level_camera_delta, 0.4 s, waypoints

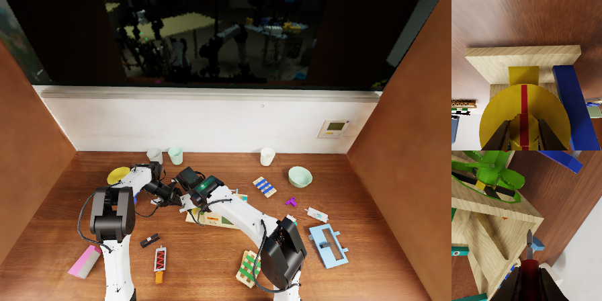R -44 694 422, 9 82 56, -39 -49 78, 11. L -164 810 447, 72 69 -9, 13 -1 99, 18. Camera 886, 2 73 69, 100 -3 0

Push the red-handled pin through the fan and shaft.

R460506506494467472489 L500500500500500500486
